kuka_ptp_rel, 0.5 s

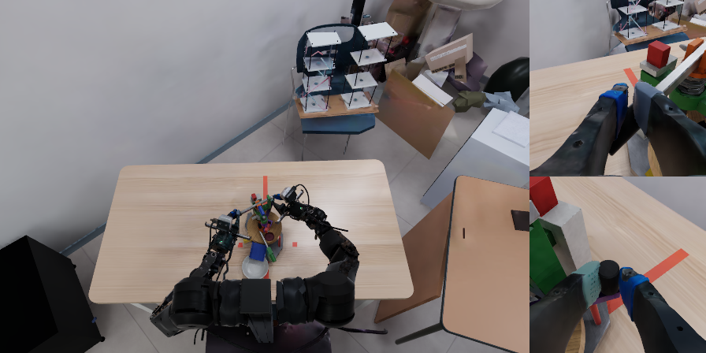R joints 42 21 -60 36 32 30 19, 428 -38 137, 60 73 -33, 77 -63 0, 14. L joints 0 -32 34 92 -28 12 -11, 352 94 189, 94 -33 -12, -34 -94 -1, 3. Camera -131 -18 1224, 52 1 -86, -2 -100 -2

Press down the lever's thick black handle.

R: GRIP(0.0)
L: PTP_REL {A1 -0.38, A2 0.65, A3 0.33, A4 -1.60, A5 0.40, A6 -0.31, A7 -1.26}
L: GRIP(2.8)
